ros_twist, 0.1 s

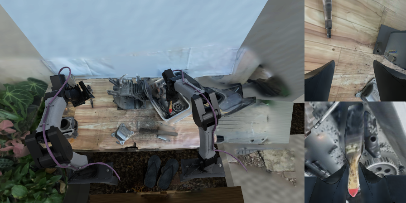R 400 -163 26, 28 -7 -96, -13 -99 3, 16. L 366 330 146, 61 -18 -77, 25 -88 41, 63. Camera -122 -17 925, 50 -2 -86, -4 -100 0

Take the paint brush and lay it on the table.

right_twist: {linear: {x: -0.009, y: 0.031, z: 0.108}, angular: {x: 0.19, y: -0.04, z: 0.01}}
right_gripper: {position: 0.001}
left_twist: {linear: {x: -0.044, y: -0.047, z: 0.033}, angular: {x: -0.28, y: -0.14, z: -0.03}}
left_gripper: {position: 0.064}
